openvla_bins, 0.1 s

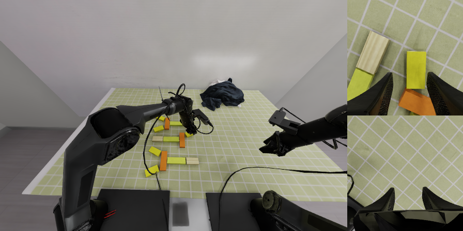R 391 130 413, -17 54 83, 76 -46 45, 45. L 90 78 561, 22 59 78, 41 66 -62, 44. Camera 504, 1 -68 -73

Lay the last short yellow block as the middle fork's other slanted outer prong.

128 128 128 128 128 128 117 118 124 132 127 121 122 115
